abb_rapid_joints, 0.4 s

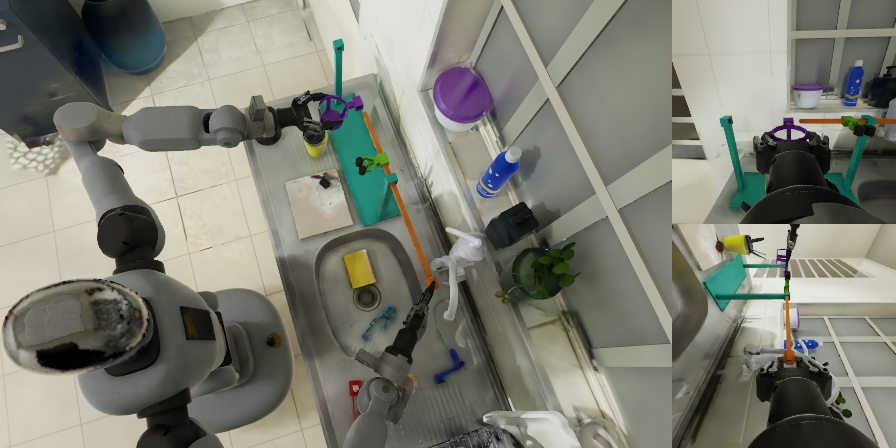R joints -137 -44 69 103 7 -3 38, 618 -58 311, 70 71 0, 0 0 100, 26. L joints 132 -21 -88 -119 -82 12 -15, 541 469 316, 97 2 -23, 3 -100 0, 80. Camera 347 -166 1444, 8 28 -96, 96 -29 0
T_ROB_R: MoveAbsJ [-137.2,-44.3,69.4,103.4,7.3,-2.6,37.8], vmax, fine, tool0;
T_ROB_R: g_MoveTo 26.0;
T_ROB_L: MoveAbsJ [132.3,-21.3,-88.4,-119.4,-81.8,11.6,-15.0], vmax, fine, tool0;
T_ROB_L: g_MoveTo 79.9;

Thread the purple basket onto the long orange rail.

T_ROB_R: g_MoveTo 0.0;
T_ROB_L: MoveAbsJ [131.6,-19.4,-87.8,-117.9,-82.6,11.5,-15.1], vmax, fine, tool0;
T_ROB_L: g_MoveTo 38.7;
